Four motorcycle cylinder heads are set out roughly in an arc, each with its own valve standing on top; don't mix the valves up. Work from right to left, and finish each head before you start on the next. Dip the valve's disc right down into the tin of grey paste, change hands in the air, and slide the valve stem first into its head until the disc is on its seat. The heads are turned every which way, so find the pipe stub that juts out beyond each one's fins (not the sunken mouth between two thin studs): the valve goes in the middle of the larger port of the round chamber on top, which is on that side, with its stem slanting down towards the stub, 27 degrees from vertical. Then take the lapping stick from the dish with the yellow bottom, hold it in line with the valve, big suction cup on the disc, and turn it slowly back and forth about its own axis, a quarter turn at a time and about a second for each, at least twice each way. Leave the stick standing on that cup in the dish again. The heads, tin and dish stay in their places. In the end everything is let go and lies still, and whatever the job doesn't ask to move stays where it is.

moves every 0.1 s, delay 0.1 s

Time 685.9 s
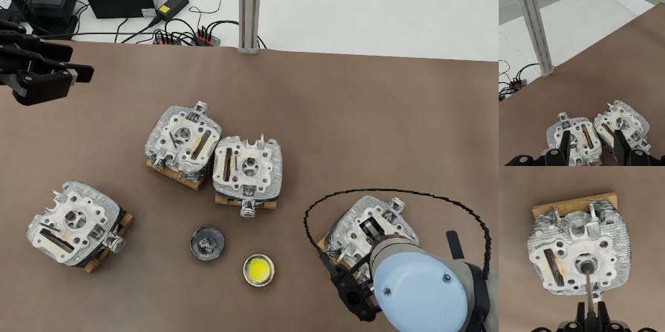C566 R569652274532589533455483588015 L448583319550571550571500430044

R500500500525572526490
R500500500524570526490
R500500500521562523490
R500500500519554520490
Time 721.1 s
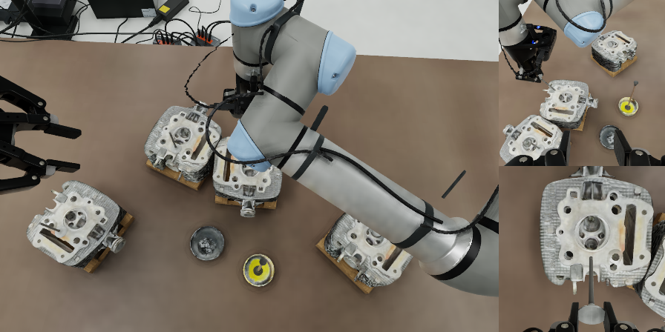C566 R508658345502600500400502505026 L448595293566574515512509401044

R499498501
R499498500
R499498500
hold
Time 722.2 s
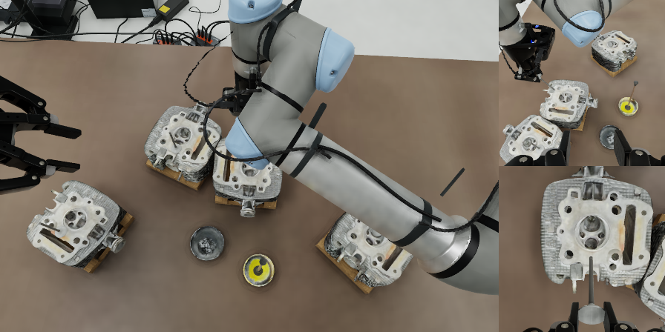C566 R507658344502600500400502505026 L448595293566574515512509401044

R497548458
R498535470
R499521482
R500512490
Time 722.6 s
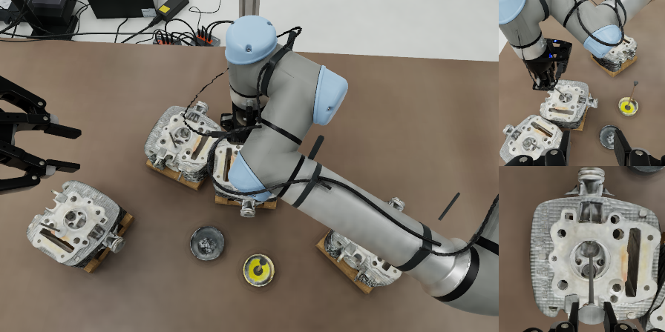C566 R506669335502600500400502505026 L448595293566574515512509401044

R500507494
R501504497
R501503498
hold
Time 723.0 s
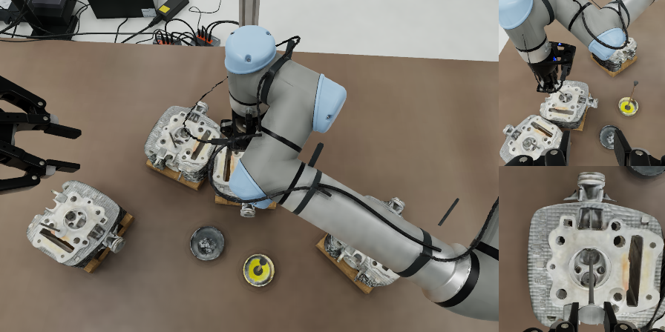C566 R506670334502600500400502504026 L448595293566574515512509401044

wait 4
R500500500
R501501499
hold
R500502499
R500503498
R500503498
R500504497
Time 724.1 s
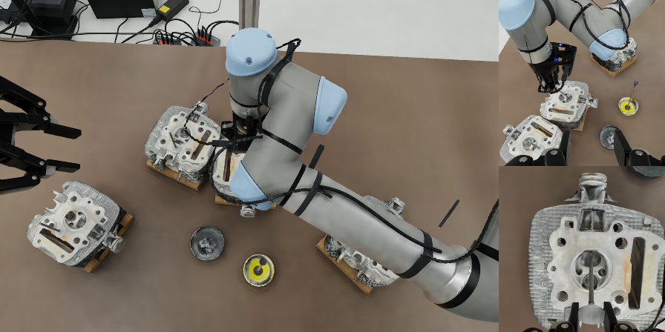C566 R507671334502600500400502504026 L448595293566574515512509401044

R500505497
R500505497
R500506497
R500506497
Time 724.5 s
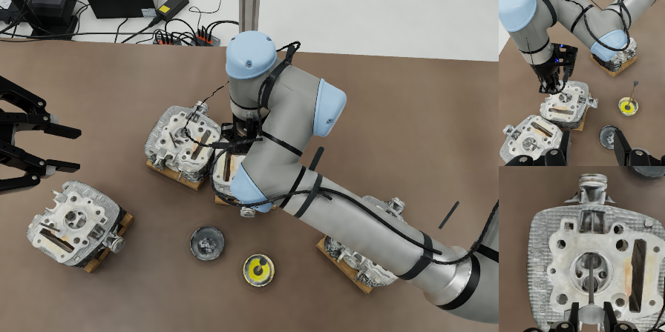C566 R507672333502600500400502504026 L448595293566574515512509401044

R500507496
R500508496
R500508496
R500509496
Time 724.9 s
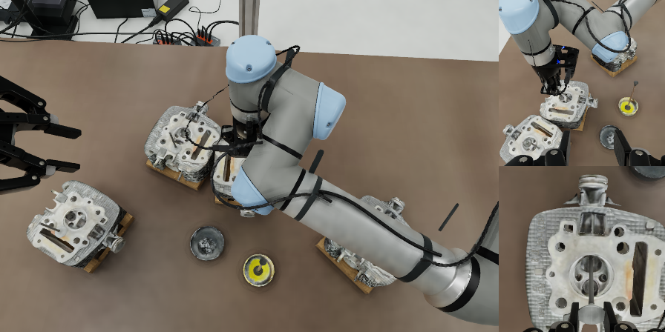C566 R506674332502600500400502504026 L448595293566574515512509401044

R500509496
R500510495
R500511495
R500511494
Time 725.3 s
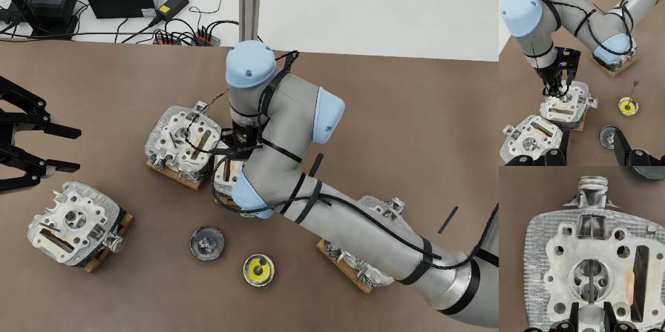C566 R506675331502600500400502504026 L448595293566574515512509401044

R500512494
R500512494
R500512495
R500510495
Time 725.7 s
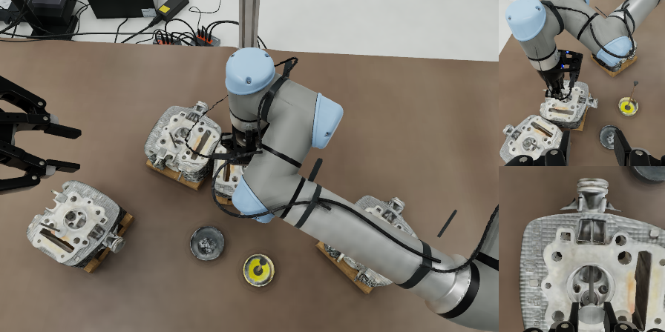C566 R506678330502600500400502504026 L448595293566574515512509401044

R500510496
R501509496
R501509496
R501507497
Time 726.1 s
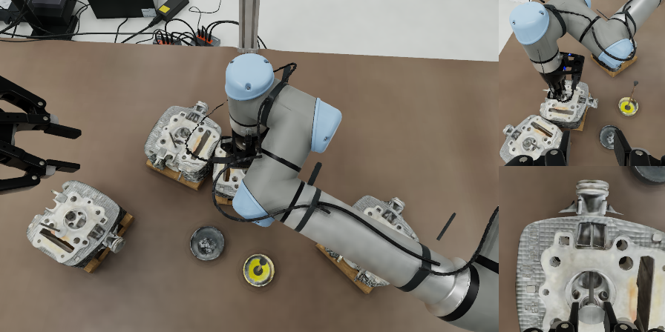C566 R506680329502600500400502504026 L448595293566574515512509401044

R501507497
R500507497
R500507497
R500506497
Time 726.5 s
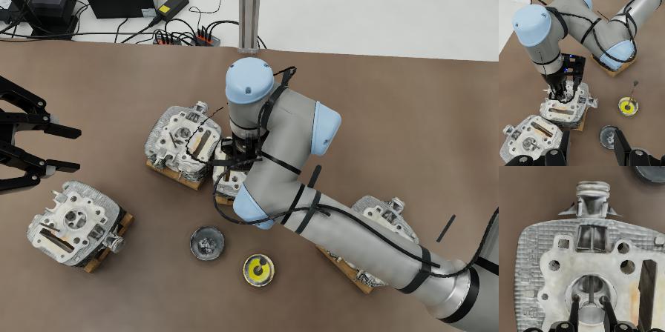C566 R506681328502600500400502504026 L448595293566574515512509401044

R500506498
R501505498
R501505498
R501505498
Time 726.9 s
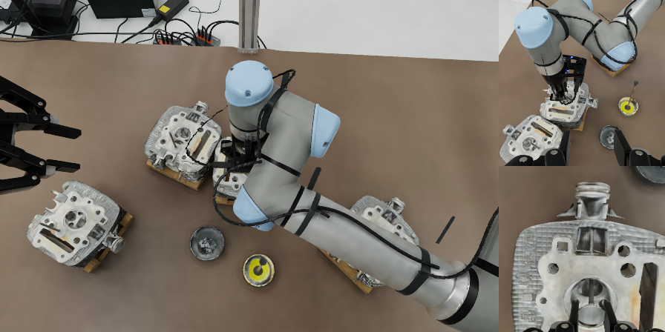C566 R506682328502600500400502504026 L448595293566574515512509401044

R501505498
R500505498
R500505498
R500505498
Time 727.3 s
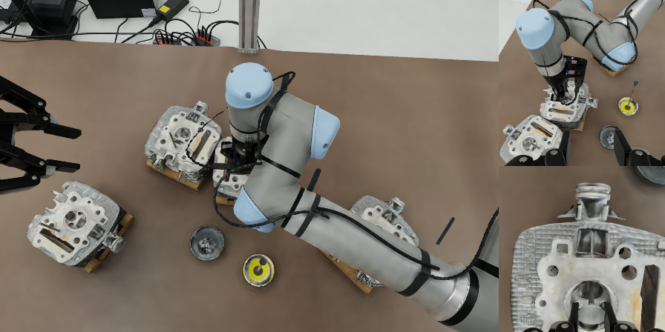C566 R506683328502600500400502504026 L448595293566574515512509401044

R501505498
R501505498
R501504498
R501504498
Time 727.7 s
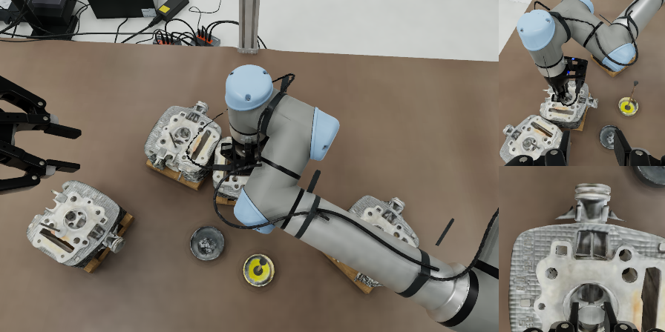C566 R506684327502600500400502504026 L448595293566574515512509401044

R500504498
R500503499
R500502499
R501502499
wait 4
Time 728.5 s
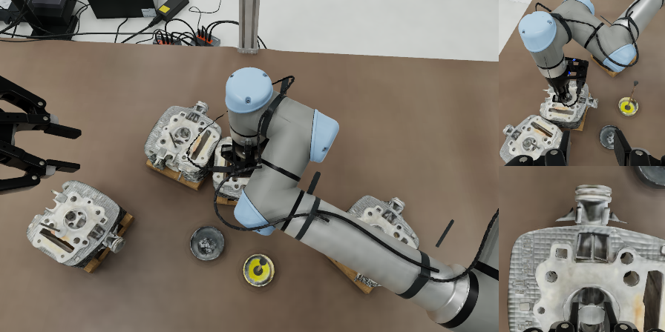C566 R506685327502600500400502504026 L448595293566574515512509401044

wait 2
R499500500499500500518
R499499500499500500518
R499500500499500500518
R499499501500500500518
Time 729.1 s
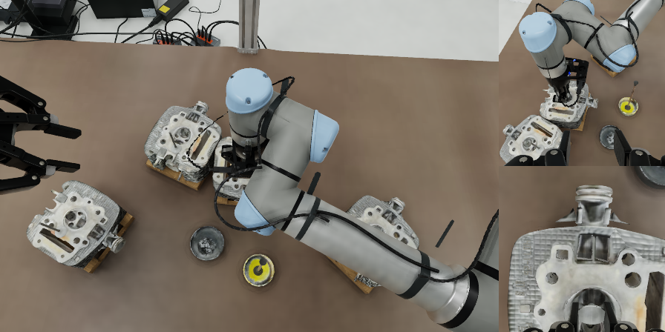C566 R506685326502600499400502504032 L448595293566574515512509401044

R499488501500500500512
R499478502
R502465483500507501500
R503455463501515501500
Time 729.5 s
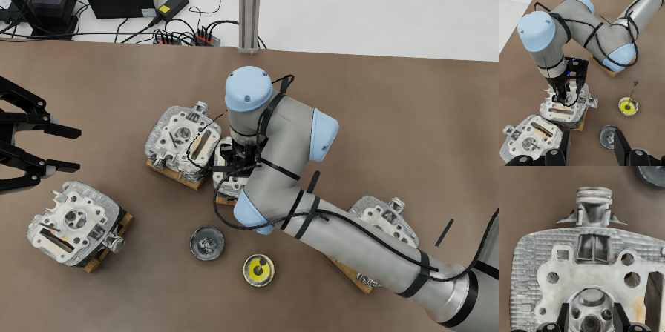C566 R506682326503600499400503505044 L448595293566574515512509401044

R505449445501522501500
R508448432501527501500
R509446425501529500500
R507459441500523500500
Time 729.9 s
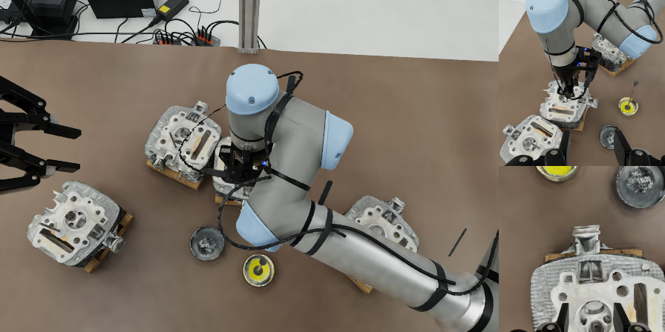C566 R507670313501600499403501523044 L448595293566574515512509401044

R508458440500523500500
R508457439500524500500
R509453433501526501500
R509449427501528501500
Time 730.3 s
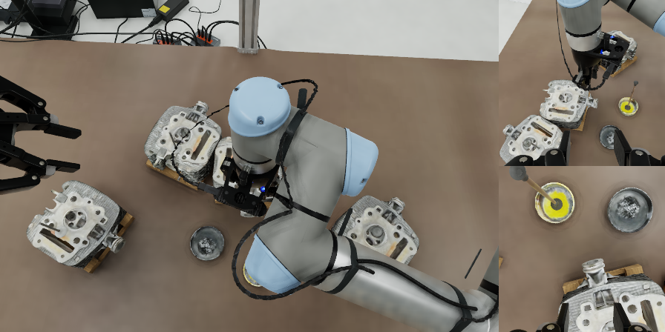C566 R508660301501600499408501539044 L448595293566574515512509401044

R508461443501522501500
R508459441501523500500
R506471458500517500500
R505480470500512500500
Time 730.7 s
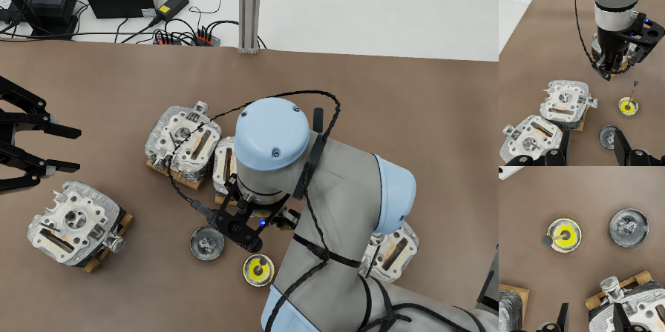C566 R509649284500600500419501559044 L448595293566574515512509401044

R503489482500507500500
R502494491500503500500
R501498495
R501499498
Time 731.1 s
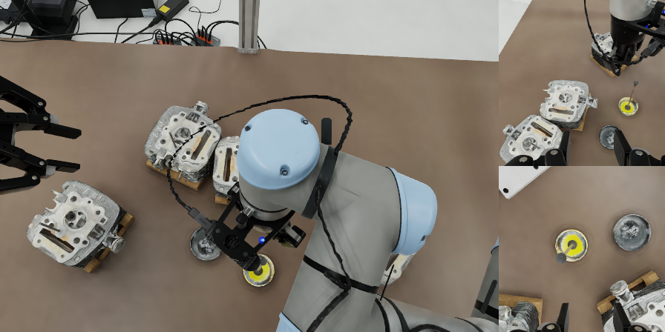C566 R510646280500600499423501564044 L448595293566574515512509401044

hold
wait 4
R501506493500502500500
R502515477500507500500
R503524461500513500500
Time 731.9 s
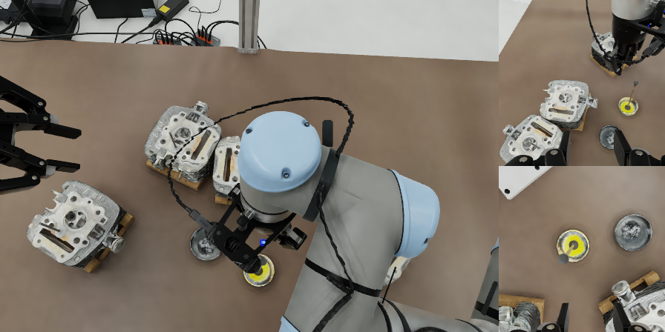C566 R510646279501600500423501564044 L448595293566574515512509401044

R504525457500514501500
R503520465500511501500
R502513476500508501500
R501507487500504500500
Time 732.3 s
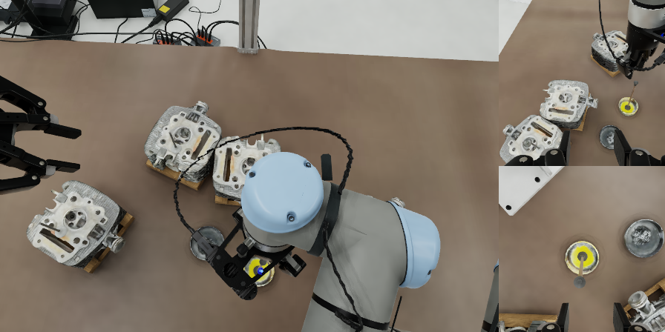C566 R511652270500600499430501572044 L448595293566574515512509401044

R500503493
R499501497
hold
hold
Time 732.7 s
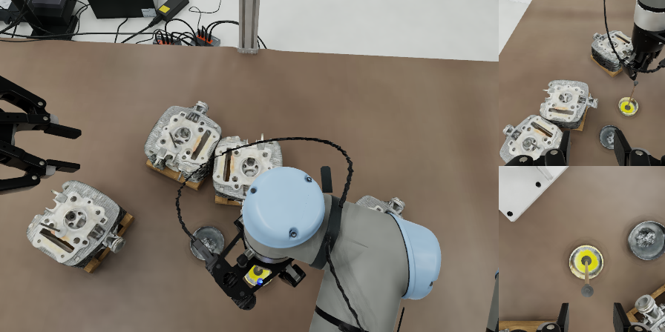C566 R511653268500600500432501573044 L448595293566574515512509401044

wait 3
R499515500
R499546499
R500562497
R502557497
